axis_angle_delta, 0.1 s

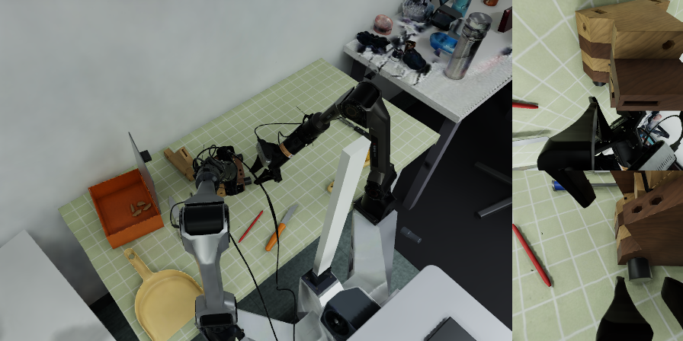R 312 -83 44, 28 66 -70, 92 -39 0, 42. L 322 -9 125, 30 -59 -75, 76 -32 56, 90. Camera -321 443 1147, 47 -39 -79, -64 -77 0

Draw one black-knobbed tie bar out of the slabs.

right position: 0.2 -0.1 0.2; rotation: 0.88 -0.36 -0.32 0.5; gripper: 4.2
left position: 0.2 -0.1 0.1; rotation: -0.38 -0.86 0.33 0.9; gripper: 9.0
